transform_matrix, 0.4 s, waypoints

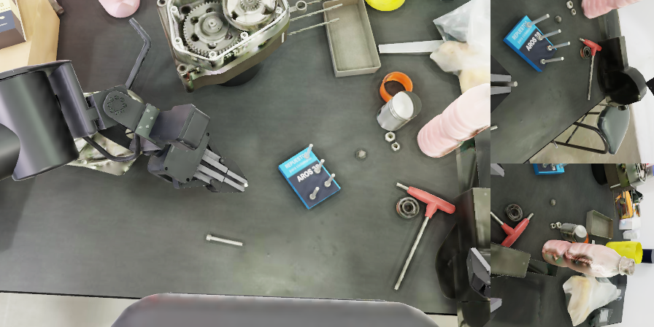R 256 -322 143, 78 24 -58, 28 -96 -3, 107. L 323 41 95, -25 -77 -59, -95 31 -1, 6. Camera 148 14 778, 29 2 -96, 5 -100 0
right matrix: 0.563 0.280 0.777 0.256 0.141 -0.959 0.244 -0.322 0.814 -0.028 -0.580 0.143; gripper: 0.107
left matrix: -0.189 -0.950 -0.248 0.323 -0.560 0.311 -0.768 0.041 0.807 -0.006 -0.591 0.095; gripper: 0.006

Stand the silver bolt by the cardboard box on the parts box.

left matrix: 0.023 -0.998 0.054 0.328 -0.392 -0.059 -0.918 0.007 0.919 0.000 -0.393 0.085; gripper: 0.000
